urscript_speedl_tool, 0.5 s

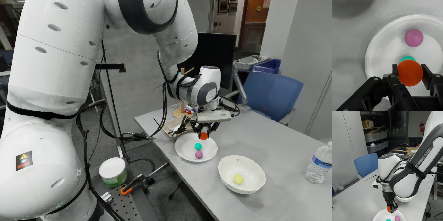R 156 523 642, -2 100 1, -100 -2 -5, 39. Camera 641, -3 50 87, 100 6 0

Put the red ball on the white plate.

speedl(in_tool([-0.109, 0.052, 0.056, 0.00, -0.01, -0.04]), a=5)
rq_move(198)
